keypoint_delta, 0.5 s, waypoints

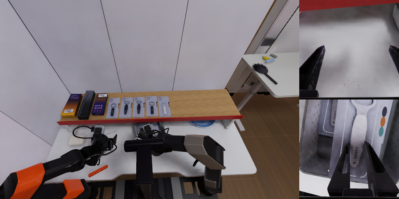R -1 746 320, -13 83 55, 93 -10 36, 19. L -239 701 333, 4 58 81, 100 0 -5, 92. Camera 840, -1 77 64, 100 1 0

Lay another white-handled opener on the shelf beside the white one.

R578463455509493511475498497 L500500500505500500496500500
